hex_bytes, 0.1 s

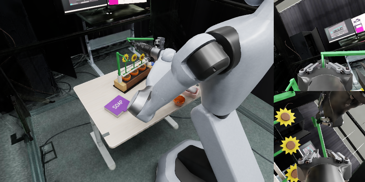R 40 559 1068, -63 -41 66, 61 -78 10, 27. L -45 509 1019, -72 4 69, 66 34 67, 8. Camera 825, -1 67 74, 100 1 0

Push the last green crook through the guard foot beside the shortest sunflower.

7ED80D8117D383C77CAF7800800800800800800FFF
